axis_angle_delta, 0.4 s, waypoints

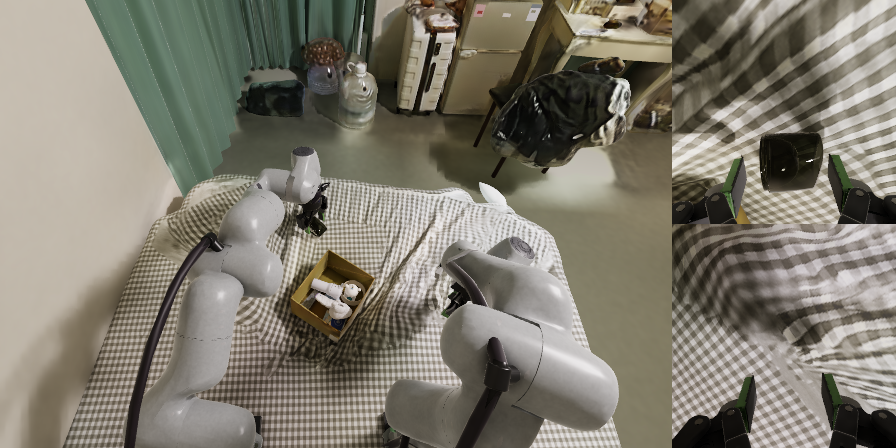R 335 -390 131, -3 28 -96, 84 -51 -17, 61. L 697 23 51, -13 -6 -99, 75 -66 -6, 75. Camera -90 -16 1215, 56 -3 -83, -3 -100 1

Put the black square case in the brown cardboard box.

right position: 0.0 0.0 0.0; rotation: -0.73 -0.13 0.67 0.1
left position: 0.2 -0.1 -0.2; rotation: -0.79 0.62 0.00 0.6; gripper: 0.9
